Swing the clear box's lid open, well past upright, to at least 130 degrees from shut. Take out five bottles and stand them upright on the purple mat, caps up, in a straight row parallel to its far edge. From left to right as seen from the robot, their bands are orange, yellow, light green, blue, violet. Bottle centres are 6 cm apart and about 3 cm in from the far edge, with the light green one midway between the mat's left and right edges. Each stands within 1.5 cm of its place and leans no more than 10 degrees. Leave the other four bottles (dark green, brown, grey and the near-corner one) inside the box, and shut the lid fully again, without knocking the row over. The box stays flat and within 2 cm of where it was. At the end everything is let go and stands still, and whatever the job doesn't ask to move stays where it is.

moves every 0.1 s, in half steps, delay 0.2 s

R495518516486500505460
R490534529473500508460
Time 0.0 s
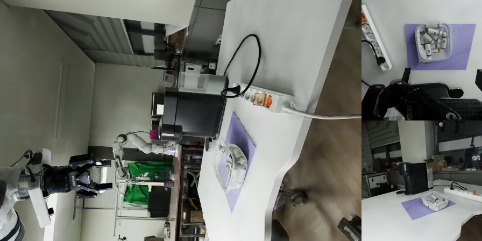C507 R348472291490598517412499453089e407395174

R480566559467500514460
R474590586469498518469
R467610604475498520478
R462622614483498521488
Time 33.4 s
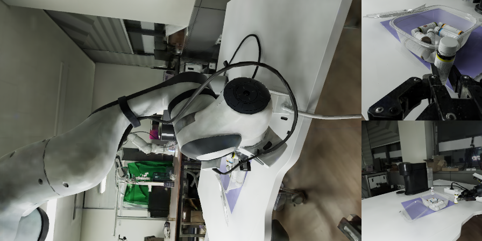C507 R362566307407536510511500599022e399435251

R498498498
R498498498
R498498498
hold
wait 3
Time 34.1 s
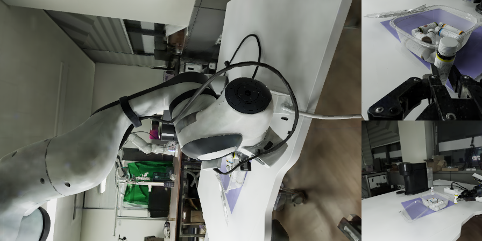C507 R362566307407536510510500599022e399435251

hold
hold
hold
hold
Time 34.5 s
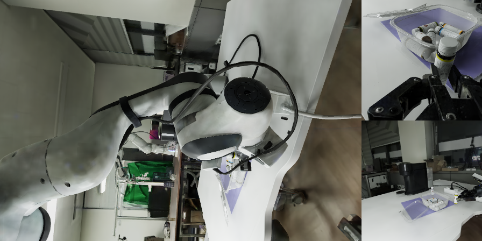C507 R362566307407537510510500599022e399435251

hold
R498504498
R498508498
R496514498
R496520500
R496526500
R496532500
R498534500
R498532500
R498528504
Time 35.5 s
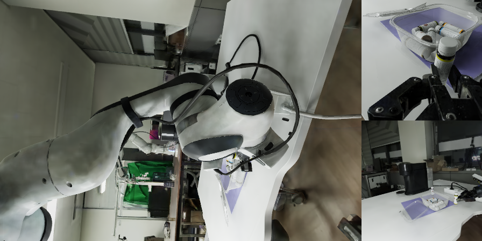C507 R362567306407537510511501599022e399436252

R498524506
R498520506504498498530
R496520506504498500530
R496518506504498500530
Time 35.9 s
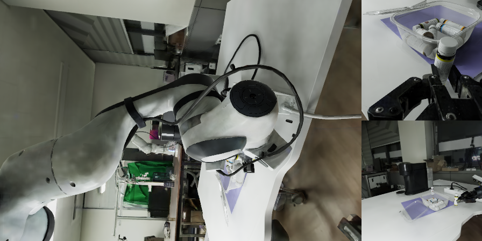C507 R362569306407537510511501599022e399437252

R498518504502498500521
R500516504502500500512
R502510502
R502504502
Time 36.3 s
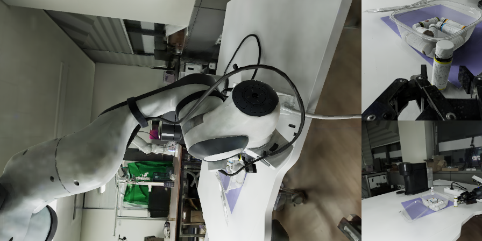C507 R361570307407537509510500600052e398438253

R504498502
R504496502
R502496502
hold
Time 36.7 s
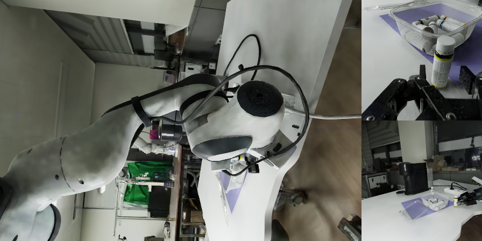C507 R361571307407536510510499599052e399439253

hold
R498496498
R516484495
R535472490
R549446485498500498500
R560420478
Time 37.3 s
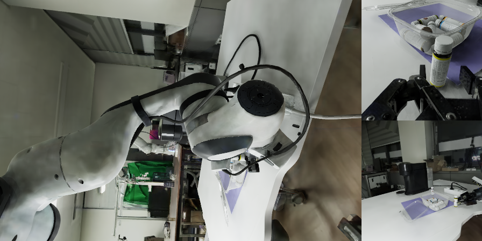C507 R362571308407536511511499599052e400438253

R546412475495498480495
R528412476492500463495
R506416476488502443500
R486414473485504431500
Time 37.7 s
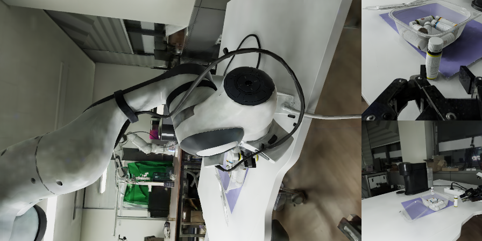C507 R371564308411543512511497599046e400430247

R474438470484504435500
R472462470488506445500
R478504470490506467500
R488540473491504483500
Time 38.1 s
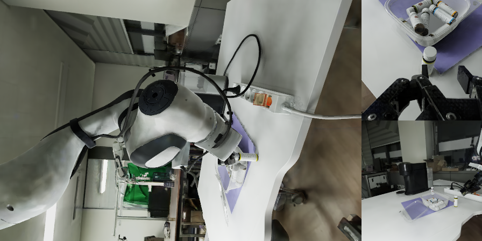C507 R368555309431571511512497599046e392416235

R501542478490504493500
R507534486492504497500
R504520494494504500500
R500508500
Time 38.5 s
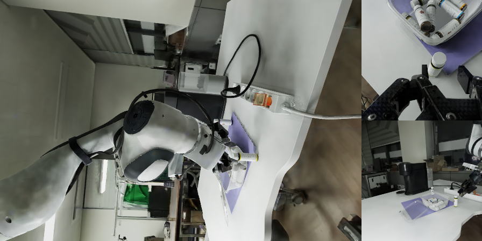C507 R367559305436577509512498599046e389414231

hold
hold
hold
hold
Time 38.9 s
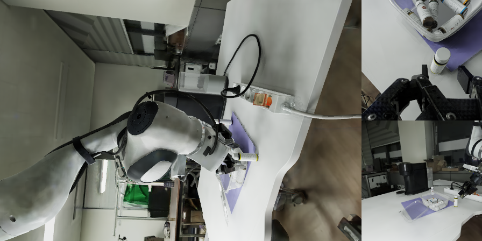C507 R367560305436577509513499599046e388415232

hold
hold
hold
hold
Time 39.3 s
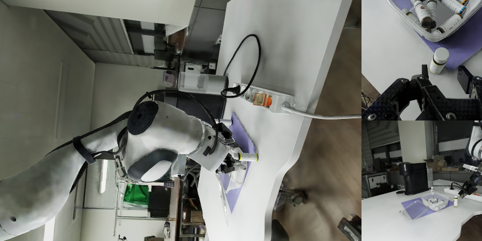C507 R367560305437577509514500599046e388415232

hold
hold
hold
hold
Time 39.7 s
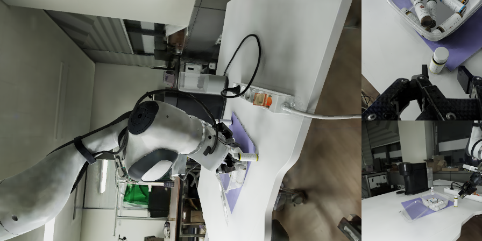C507 R367561305437577509514500599046e388415233

hold
hold
hold
hold
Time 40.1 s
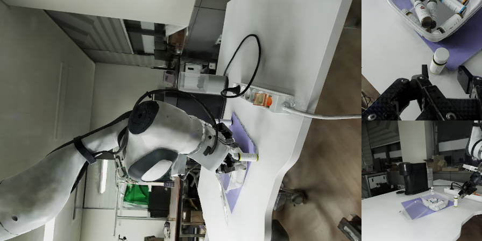C507 R367560305436577509514500599046e388415233

R494504502
R486510505
R479514509
R473518508
R473524508
R474526506
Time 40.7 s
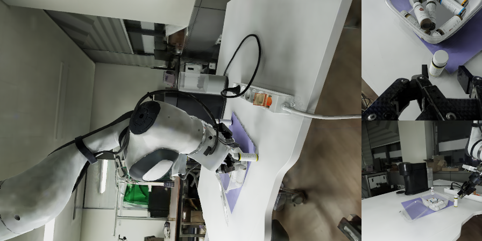C507 R365561306436576509514500599046e387416233

R478528506
R480530505
R486524503
R494518500
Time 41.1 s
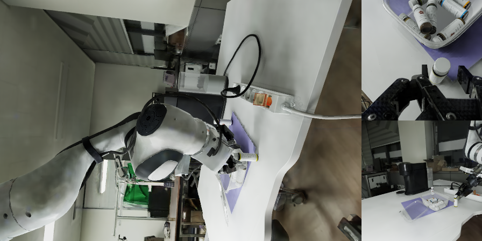C507 R361564307435576508514501599047e385418235

R498510500
R500506500
R500504502504498496500
R500504500504498496500
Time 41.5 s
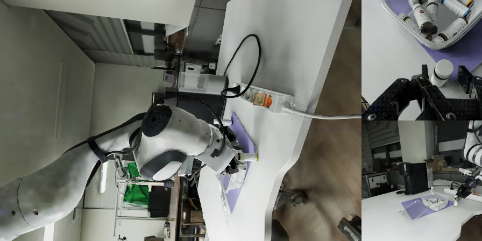C507 R360566307435576508514502599047e384419236

R502504500504498496460
R504504500504498496460
R504502500502500498460
R504500500502500500467
R504500498502500500476
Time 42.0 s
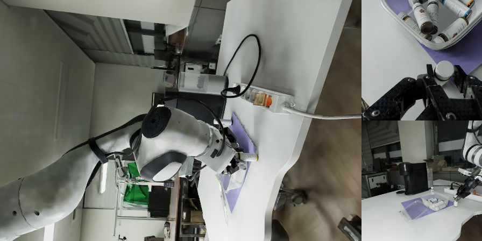C507 R360566307436577508513500599024e384419236

R504500498500500500478
R504500498500500500478
R504500498500500500478
R504500498
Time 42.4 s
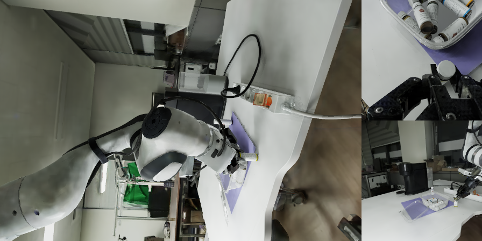C507 R360566307436576509513500599023e384419236

R504500498
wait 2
R504484494
R507470490
R507446486498500502490
R503420482496498506490
R493392483491496513490
R483370485484494523490
R446366498480492531490
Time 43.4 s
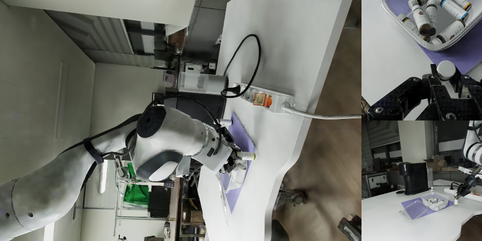C507 R360561308436576509512499599023e386416233

R417372510476492534490
R388402528476490530490
R367434539478490525490
R355464546481490519490
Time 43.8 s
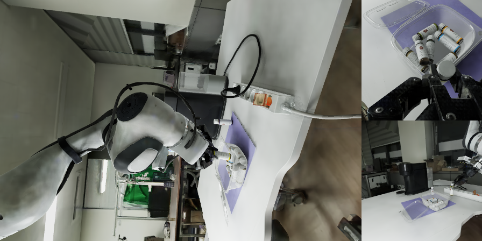C507 R351543311424565502508506599023e389413230

R350486552481492513490
R348502558483494509490
R347508564486494505490
R347514568490496501490
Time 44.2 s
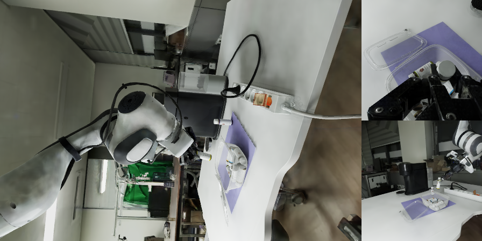C507 R329537318420559497504510599023e385416233

R347518572492498495490
R349528574497502490490
R347534574499502486490
R353554568504504476490
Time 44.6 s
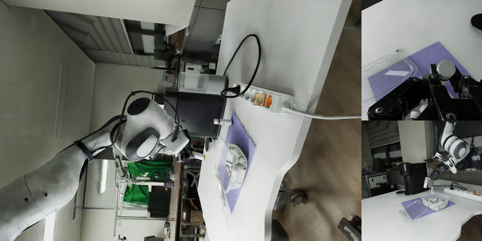C507 R308537327419559495501511599023e377425238

R361572563508504468490
R399592545511504463490
R430602529513504461490
R467594512508504470490
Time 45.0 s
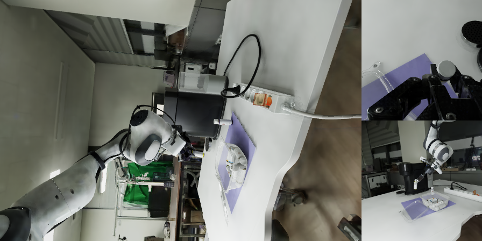C507 R288544336427568501505504600023e367435241

R492582501503502482490
R504562498499502490490
R510546499498500494490
R502526498
